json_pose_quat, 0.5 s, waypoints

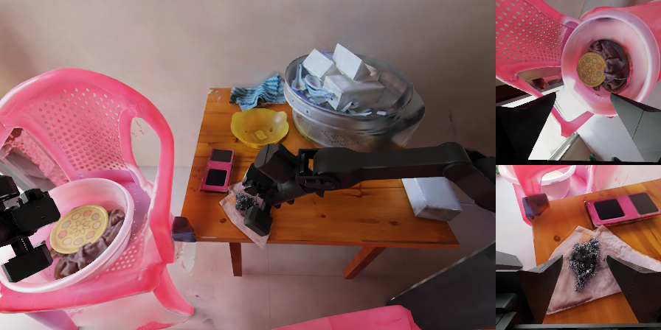R 405 38 32, 45 45 -77, 72 -70 1, 69. L 511 493 104, 62 7 -78, -78 -10 -62, 86. Camera 101 187 566, 59 -28 -75, -43 -90 0
{"right": {"position": [0.405, 0.038, 0.032], "rotation": [0.127, -0.867, -0.367, -0.313], "gripper": 0.069}, "left": {"position": [0.511, 0.493, 0.104], "rotation": [0.245, -0.707, 0.626, -0.220], "gripper": 0.086}}

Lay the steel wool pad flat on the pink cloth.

{"right": {"position": [0.375, 0.007, 0.080], "rotation": [0.126, -0.867, -0.367, -0.314], "gripper": 0.068}}
